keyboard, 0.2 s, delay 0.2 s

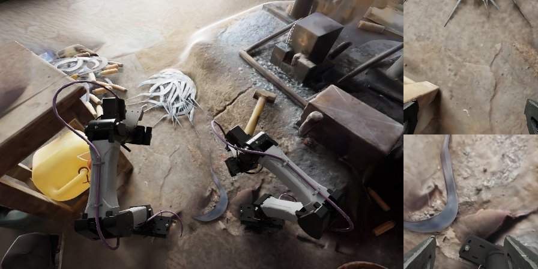R 139 744 306, -10 99 9, 93 6 36, 57. L -254 634 403, 6 87 49, 99 1 -13, 90. Camera 939, -1 84 54, 100 1 0

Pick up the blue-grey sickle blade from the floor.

R> a12 f16 s4 k2 q1 l1 x1
